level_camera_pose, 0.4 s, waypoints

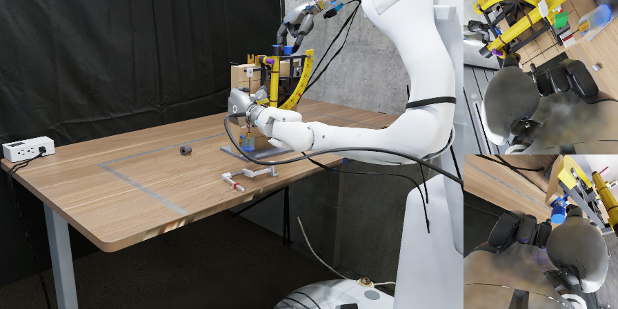R 192 166 1577, 0 100 0, 57 0 -82, 45, tips -85 -136 224, -81 -190 225, -38 -138 130, -17 -140 127, 0 -149 119. L 68 262 1359, 44 3 90, -88 23 42, 30, tips -56 151 219, -57 192 220, -22 149 125, -2 151 121, 15 158 110. Camera 496, 0 32 95, 100 0 0
R548542644500600500557500418045t500500500i500500500m500500500r500500500l500500500 L517565590544503590412523542030t500500500i500500500m500500500r500500500l500500500

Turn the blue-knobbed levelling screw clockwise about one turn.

R548541644500600501584500446047t500499500
